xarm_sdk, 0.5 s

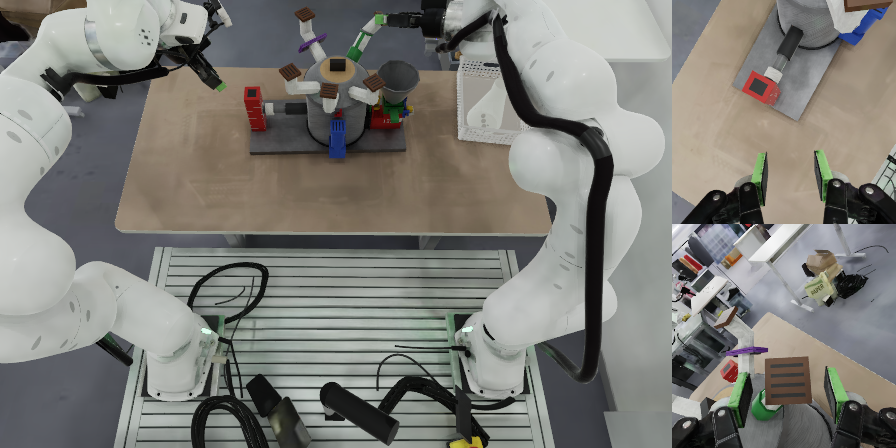R 730 -111 287, 40 88 -28, 71 -48 -52, 62. L 504 287 302, 23 -28 -93, -83 -55 -3, 41. Camera -192 25 1009, 43 -2 -91, 0 -100 2
right.set_servo_cartesian([730.4, -110.9, 286.8, -118.2, -54.1, -0.8])
right.set_gripper_position(648)
left.set_servo_cartesian([504.0, 286.8, 302.4, -178.0, -21.2, -57.1])
left.set_gripper_position(428)

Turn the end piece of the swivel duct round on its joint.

right.set_servo_cartesian([731.3, -109.5, 286.5, -118.2, -54.0, -0.8])
right.set_gripper_position(80)
left.set_servo_cartesian([504.0, 286.8, 302.5, -178.0, -21.1, -56.9])
left.set_gripper_position(424)
